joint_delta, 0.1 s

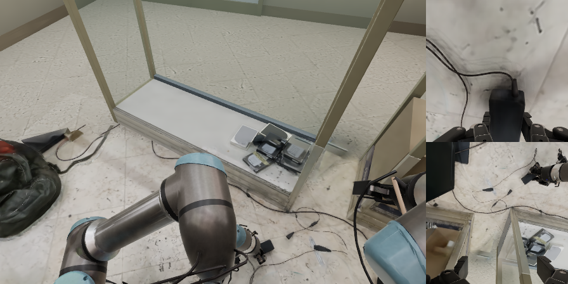R joints 46 -128 110 -95 -71 -41, 368 -335 629, 49 -2 -87, 0 100 -3, 88. L joints 28 -36 124 -206 -86 -14, 397 -156 35, 28 -39 -88, 75 66 -5, 42. Camera 18 -74 1088, 63 21 -75, 32 -95 0

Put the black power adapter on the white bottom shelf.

L506468517514497505460
